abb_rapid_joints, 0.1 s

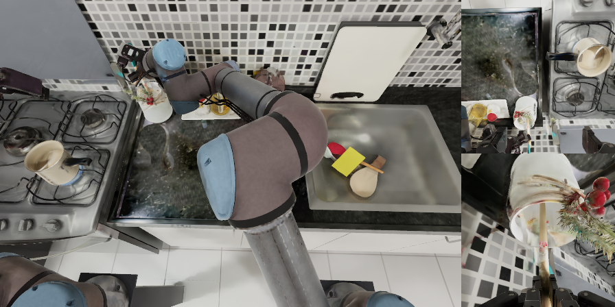R joints 120 -36 62 -164 -74 -11, 722 324 343, 49 60 -64, -76 65 3, 12. L joints 72 -125 111 -102 -82 -14, 376 385 603, 45 -1 -89, 3 100 1, 88. Camera 64 -28 944, 48 2 -88, 3 -100 -1
T_ROB_R: MoveAbsJ [120.0,-36.3,62.1,-163.7,-74.2,-10.9], vmax, fine, tool0;
T_ROB_R: g_MoveTo 12.3;
T_ROB_L: MoveAbsJ [71.6,-125.3,111.4,-101.5,-81.9,-14.4], vmax, fine, tool0;
T_ROB_L: g_MoveTo 87.6;

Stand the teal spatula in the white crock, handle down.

T_ROB_R: MoveAbsJ [120.0,-34.3,64.4,-167.9,-74.1,-10.9], vmax, fine, tool0;
T_ROB_R: g_MoveTo 0.2;
